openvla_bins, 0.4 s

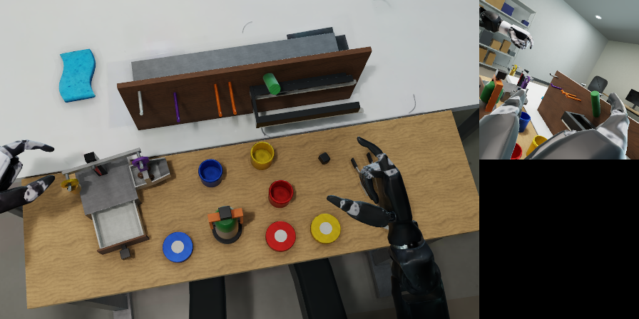R 172 25 851, -93 -33 -15, 35 -92 -18, 92, tips 6 75 176, 8 181 181, -6 95 121, -25 98 124, -43 98 120. L -302 9 834, 84 -7 55, -1 -99 -10, 37, tips 4 112 164, 5 172 168, 14 112 108, 34 115 106, 51 120 104. Camera 1021, 0 -31 -95

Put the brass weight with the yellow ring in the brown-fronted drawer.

128 128 128 128 128 128 255 128 128 128 128 128 128 128 128 128 128 128 128 128 128 128 109 111 135 98 172 106 118 128 128 128 128 128 128 128 128 128 128 128 128 128 128 128
